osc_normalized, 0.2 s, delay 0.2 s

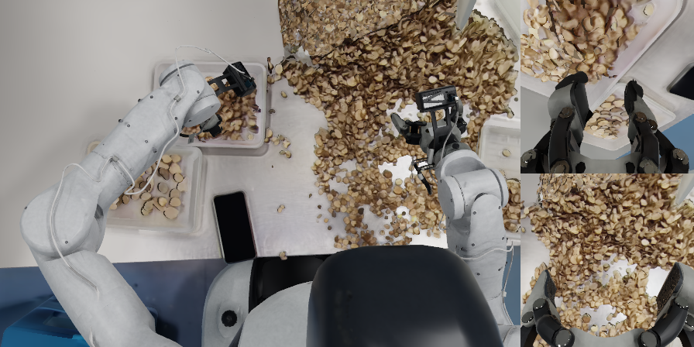R 459 -240 193, 80 12 -59, 18 -98 4, 120. L 471 205 110, 4 -7 -100, -86 -52 0, 39. Camera 195 105 1275, 13 -1 -99, -4 -100 0

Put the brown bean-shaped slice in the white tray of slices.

[0.000, 0.000, 0.000, 0.000, 0.000, 0.000, -1.00, 0.002, 0.006, 0.005, 0.000, 0.000, 0.000, 0.33]
